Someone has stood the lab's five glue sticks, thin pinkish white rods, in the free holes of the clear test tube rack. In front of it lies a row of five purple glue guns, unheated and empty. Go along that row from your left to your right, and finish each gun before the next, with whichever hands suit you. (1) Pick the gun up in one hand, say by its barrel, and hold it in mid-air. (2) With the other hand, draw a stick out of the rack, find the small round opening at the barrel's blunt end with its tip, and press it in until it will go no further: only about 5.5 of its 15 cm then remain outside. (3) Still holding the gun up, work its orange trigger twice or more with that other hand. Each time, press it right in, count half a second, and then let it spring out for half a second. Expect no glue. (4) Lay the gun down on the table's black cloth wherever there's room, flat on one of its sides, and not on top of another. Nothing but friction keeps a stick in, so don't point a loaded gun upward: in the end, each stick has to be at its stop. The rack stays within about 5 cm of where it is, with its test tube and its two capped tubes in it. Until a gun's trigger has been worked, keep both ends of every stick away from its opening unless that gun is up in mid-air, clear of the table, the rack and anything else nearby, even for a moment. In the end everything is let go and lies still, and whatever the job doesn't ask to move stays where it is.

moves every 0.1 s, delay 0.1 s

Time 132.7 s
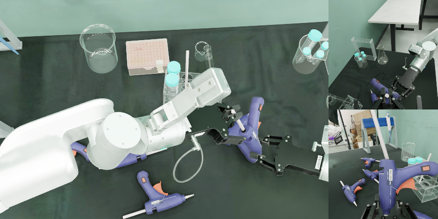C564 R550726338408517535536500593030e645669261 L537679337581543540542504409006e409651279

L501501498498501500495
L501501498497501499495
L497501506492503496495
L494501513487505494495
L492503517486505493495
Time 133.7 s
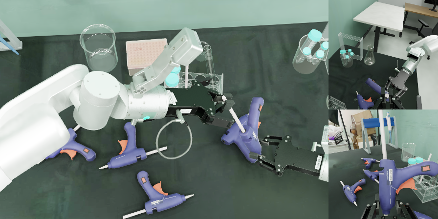C564 R550726338408517535535500593030e645669261 L534680344590539519530477407006e411653282

L498504507494502497495
L498504506495502497495
L498504506494502497495
L498504506495502498495
L499503504497501499495
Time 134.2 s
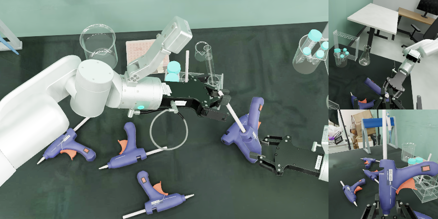C564 R550726338408517535536500593030e645669261 L533682347593536512525467409006e413654284

L500502502
hold
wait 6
L502503499
L503505499
L507512497
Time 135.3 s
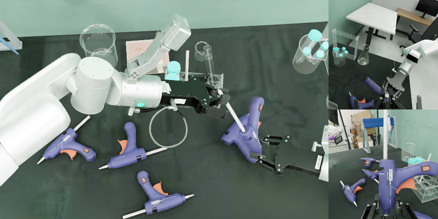C564 R550726338408517535536500593030e645669261 L533683347593536511525465409006e414656285

L510518495
L513524493
L514526493
L514526492
L513524492
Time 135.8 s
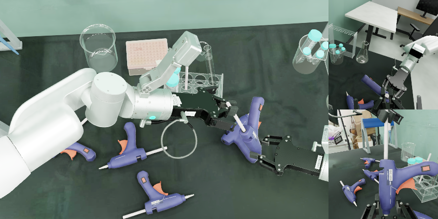C564 R550726338408517535536500593030e645669261 L539694345593536512525466409006e417660286

L510519494
L508515495
L505510497
L503507498
L502503499
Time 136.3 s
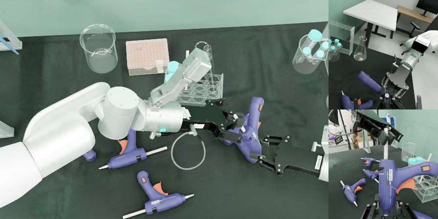C564 R550726338408517535535500593030e645669261 L542701343593536511525466409006e419663288

L501502499
L501501499500500501514
hold
L499499499500500500519e498504498
L497495500501500500510e497503497
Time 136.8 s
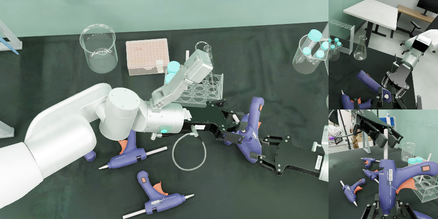C564 R550726338408517535536500593030e645669261 L543701343592536511525466409021e418663287

L488491500500499500523
L481487500500500499518
L479488502499500496518
L481492502497499494510
L487499502495499491508
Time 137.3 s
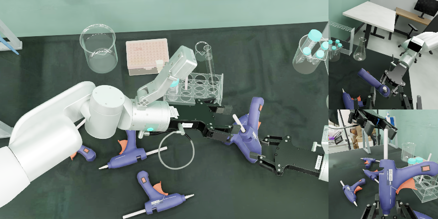C564 R550726338408517535536500593030e645669261 L535697342594532510522462410050e415664284

L491504502495500489500
R500499500502499500490 L493508502494501489505
R499498499503497500490 L493509503493501490500
R499497499506493499490 L495508503493501490500
R499494499510490499490 L495507502493501490500
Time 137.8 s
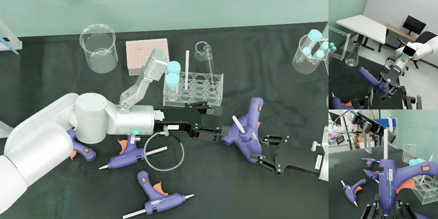C564 R550725337406516531530496595030e644669263 L532699342599513505511450414056e414670282

R499492500513489500490 L495508502494502490505
R498492500514487501490 L494508502494502490505
R498493500514487501490 L495508502493502490506
R498493500515488501490 L495507502493503490500
R498493500515488502490 L495507502493503490500
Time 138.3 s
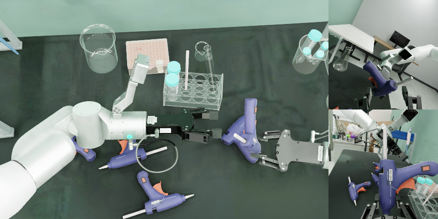C564 R549721336401508512509472596030e640672269 L529702342600495499496440420063e419677283

R497492500514488503490 L495508503494503490500
R497493500513490504490 L495508503494504490505
R498494500512491504490 L495508503493504491505
R499498500508494503490 L498507503494504492505
R499500501505496502490e494513502 L502505502495504492500e520518502
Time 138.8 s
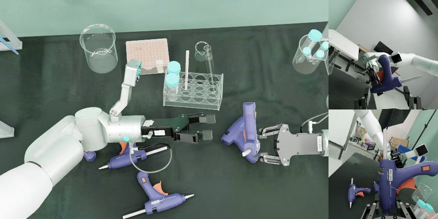C564 R547716336400500495495452588030e635676276 L527705342597477492478434428068e427685285

Re498511498 L514499500496502495500e517515502
R500502500 L524495499497501498500
R501503499 L528490497
R501502499 L526490497
R501502499 L521490498
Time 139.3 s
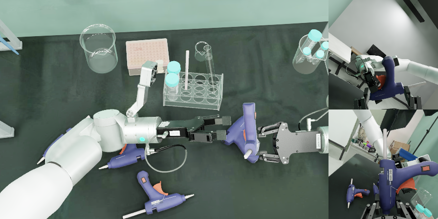C564 R547716336400500493494450586030e634679276 L537704341596472490473431432069e433689287

L513493499
L511493500
Re501506496 L511494501e505505499
Re501506495 L511493500e505505499
L508496499
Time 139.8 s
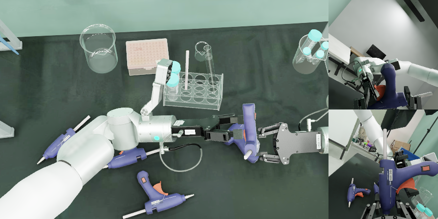C564 R547717336400500493494450586030e634680276 L544702341596472490473432432069e436690288

L507497499
L506497499
L507496499
L507496500
L505497500
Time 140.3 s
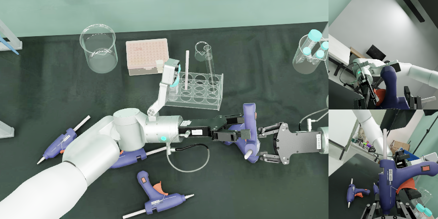C564 R548716336400500493494450586030e634680275 L547701340596472490473432432069e437691288

L502498501
L500498501
L500498501
L499498502
L499498502
L499499501
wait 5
L499498499500500499489
L499496498500500499489
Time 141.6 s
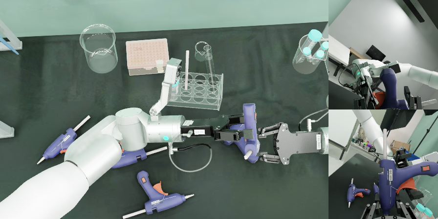C564 R547717336400500493494450586030e634680275 L547700340595472490473432432066e438691288

L499497498500500500460
L500500499500500500460
L500499499500500500470
L500500500500500500488
L500501500500500500491
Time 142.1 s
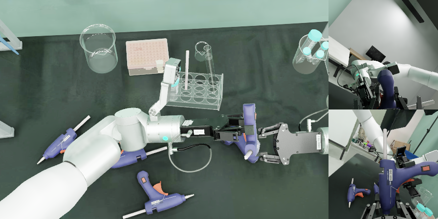C564 R547717336400500493494450587030e634680275 L547699340595471491473432432028e437691288

L500501500500500500491
L500501500500500500491
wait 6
L500500500500500500540
L500500500500500500540
L500500499500500500531
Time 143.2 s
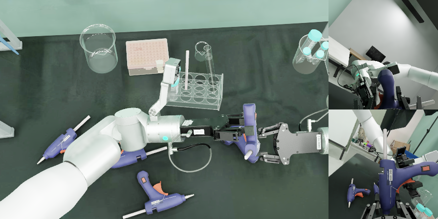C564 R548717336400500493494450586030e634680275 L547699340595471491473432432058e437691288

L500500499500500500511
hold
hold
hold
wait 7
L500500500500500500460
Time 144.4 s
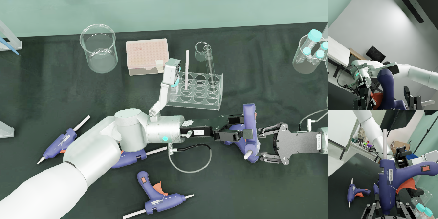C564 R548717336400500493494450586030e634680275 L547699340595471491473432432068e437691287

L500500500500500500460
L500500500500500500462
L501499500500500500481
L501500500500500500490
L500500500500500500491
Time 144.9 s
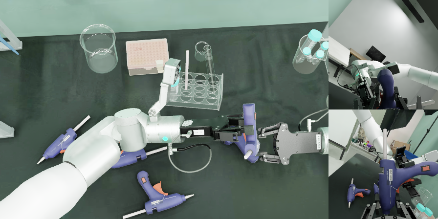C564 R547717336400500493494450587030e634680275 L547699340595471491473432431028e437691287

L500500500500500500491
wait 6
L500500500500500500540
L500500500500500500540
L500500500500500500533
L500500500500500500513
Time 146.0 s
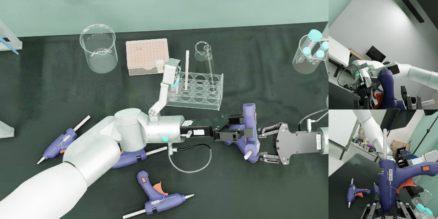C564 R547717336400500493494450586030e634680275 L547699340595471491473432431067e437691287

hold
hold
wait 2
L495501501
L490503501
L479506504500499502500
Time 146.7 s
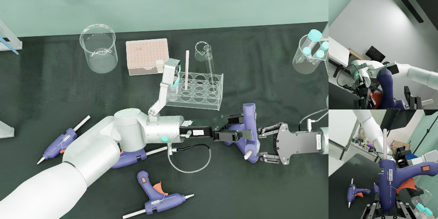C564 R547717336400500493494450586030e634680275 L545699340595471490472433431070e434690286

L471509505501497503500
R501502499500501498490 L465507506503494506500
R503504498500501496490 L464505506504492509500
R503502499500500497490 L476502504503495506500
R505506498500500492490 L476500504503493508500
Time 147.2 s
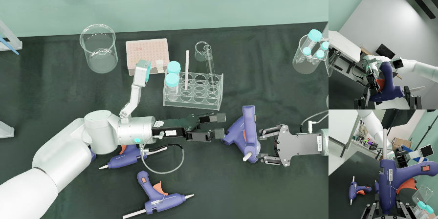C564 R548718335400503494493450587030e636679273 L531703342598481498486433427070e423686280

R508512495500501487490 L470500506505490512500
R513513493501501484490e513490484 L461499508507488515495e463483472
R514516491501501482490e513490483 L462498507507489515495e467484472
R514515492501501482490 L463498506506489514494
R514515491501500482490 L463500507505489515500
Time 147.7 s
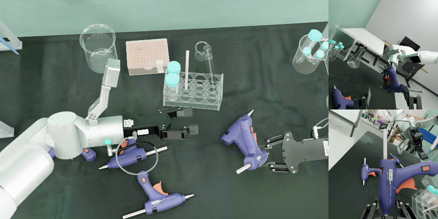C564 R554727331406533495479454587030e641674268 L514704346598505517517440422065e408678270

R514514492501499482490 L463498507506490515500
R514516492500499482490 L463498507506491516500
R514515492500499482490 L463499507506491516495
R514515491500498481490 L463498507506491516495
R513515491499498481490 L463498507505491517495
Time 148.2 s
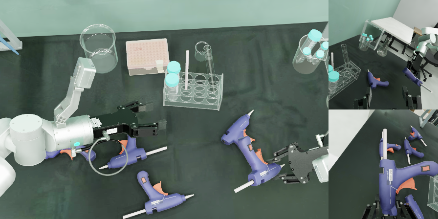C564 R562737327423563494463464586030e643669264 L495705349588531535546457423059e399668258

R513515491499498482490 L463498507506491517500
R513516491499497482490 L463497507506492517500
R513516491499497482490 L463498507504493517500
R512515492498496482490 L463497508504493517495
R512516491497496482490 L463498508505493517495
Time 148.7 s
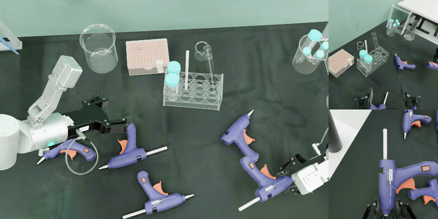C564 R570746322450586489450482585030e643667266 L476706353569553550567480428056e395662249

R509519492498496484490 L467498507504493516495
R508521493498496486490 L471498506503494514500
R504513495498498492490 L484497503502497508500
R501513498499499497490 L491497502501499504500
R502516500500500497490 L494498502501499503500
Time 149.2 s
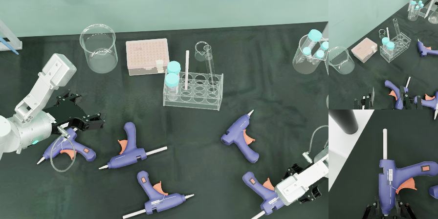C564 R574754320468593485444494583030e641668270 L465706355553563557574497433051e394659246

R502518498e496498508 L493498502501499503500
R501514497499499498490e496497508 L494499501
R502510500 L497499501
R500508502 L498499501
R500508500 L498499501
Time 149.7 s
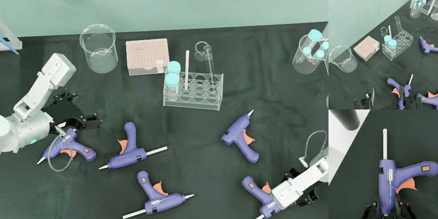C564 R575761319471594484444497583030e639668273 L463706355551564557575499434051e394659246

R500509499 L498499501
R500509499 L498499501
R500506499 L498499501
R500504499
R500504500e498495504
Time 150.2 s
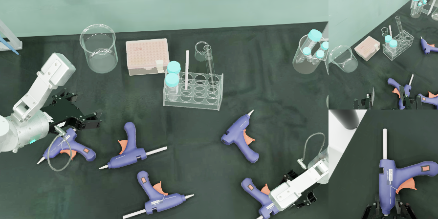C564 R575764319471594484444497583030e639669273 L463706355551564558575500434051e394659245

R500503500500500500517e498495504
R500500502500500500517
R500499501500500500515
hold
hold
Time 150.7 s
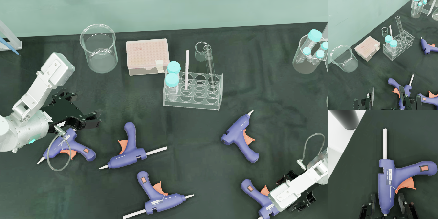C564 R575764319470594484444497583046e638668274 L463706355551564558575500434051e394659245

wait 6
R500495501
R500489501
R498478504
R497470507502500499500
R492471520504498498500
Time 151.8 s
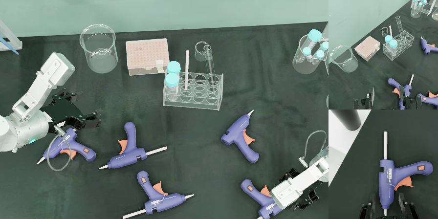C564 R575757320472595483444498582046e638666275 L463706355551564558575500434051e394659245

R488475529504497497500
R485485535504497496500
R484493537505497495500e477490531
R485498534504496495500e475489530
R486498534504496495505
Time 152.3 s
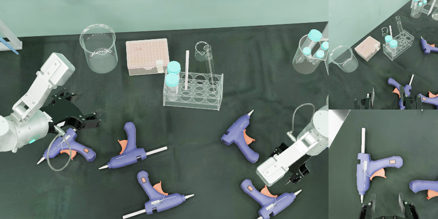C564 R568751335480597489438497579046e630663285 L463706355551564558575500434051e394659245

R485498535504496495505
R485499534504496495500
R484499534503496495500
R485500534503496494500e463489525
R484499534503496495500e460488523
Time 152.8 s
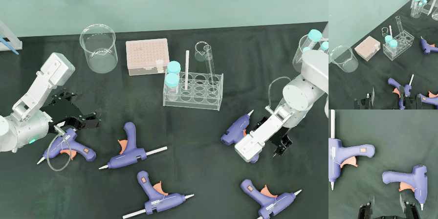C564 R561751352489599493433498574051e615662297 L463706355551564558575500434051e394659245

R487499534504496494500
R488502530503497495500
R489504523502497496500
R492505516501498497500
R493507511e476498507
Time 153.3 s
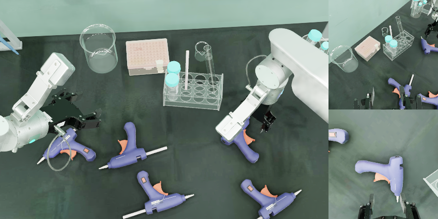C564 R556751366498600498429500570051e598660304 L463706355551564558575500434051e394659245

R495508509500499498500e478497505
R498505510501499497500
R496504508
R497506505500499499500
R498505502
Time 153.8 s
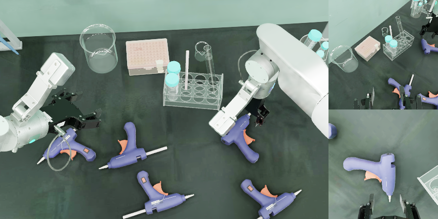C564 R554753370500600498428501569051e590661306 L463706355551564558575500434051e394659245

R498507500
R499509500e494498501
R499509499e493497501
R501503501
hold
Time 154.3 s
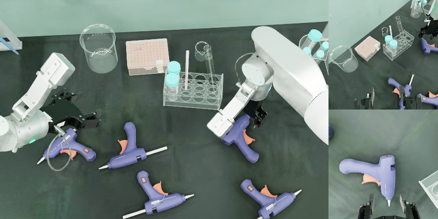C564 R554756370501600498427502569051e587661307 L463706355551564558575500434051e394659245

hold
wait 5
R500506500
R500512500
R500521498
R500526498
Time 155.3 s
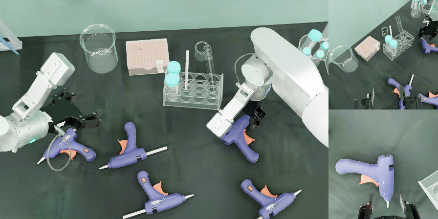C564 R553760371500600499428501569051e585663307 L463706355551564558575500434051e394659245

R501520497
R501513497
R501506499500501500460
R500504499500500500460
R501502499500500500462
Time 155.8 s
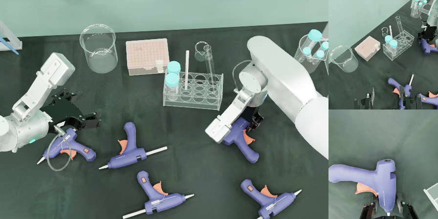C564 R553765371500600499428501569030e583667306 L463706355551564558575500434051e394659245

R501502498500500499471
R501502498500500499471
R501502498500500500471
R501496499
R501490499
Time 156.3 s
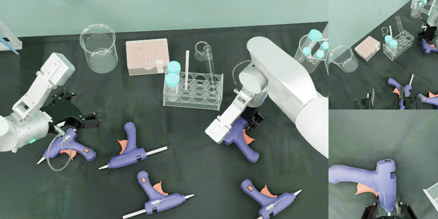C564 R553765370500600499427501569030e585665306 L463706355551564558575500434051e394659245

R500478499500501500490
R500468500501502501490
R499466499503505504490
R499468496503507507490
R499476492504510510490
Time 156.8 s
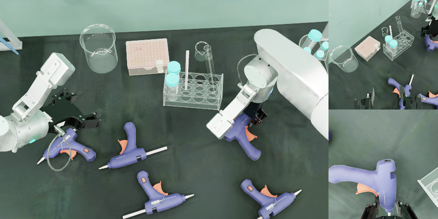C564 R553753368495600500432497573030e594658305 L463706355551564558575500434051e394659245

R499483491505512512490e538479488
R500487488504512513490e538484485
R503487488503512512490
R501487488502513513490 L503500502
R499487488502513514490 L505501505
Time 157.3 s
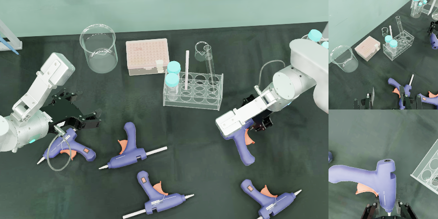C564 R552747363474596510453478586030e612651298 L463706355551564558575500434051e394659247

R499488488502512514490 L512503510
R499488488501512514490 L517504513499500499500
R499488488500511514490 L524506518498500499494
R500490487500511514490 L527507522498500499494
R501494491500507509490 L520504514
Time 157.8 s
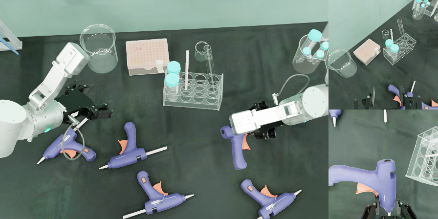C564 R551741357454586519479468592030e627653288 L471708363551565557576498435046e397662256

R500495491499506508490 L519504514
R497491491499508511490 L523507520498500499500
R500494492499507509490 L522506515
R501494492499506510490 L521505516499500499494
R499491490498507512490 L524507521499500499494
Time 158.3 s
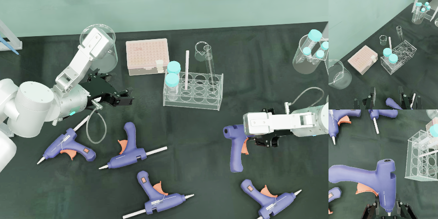C564 R551738353442578524495468594030e635655280 L480710372551565556576496435044e403665268

R500494492498506509490 L522506515
R499493492498506510490 L520506516498500499500
R498491490498507513490 L524506521
R501494492498506509490 L522505516
R500495491497505509490 L521506515499501499493
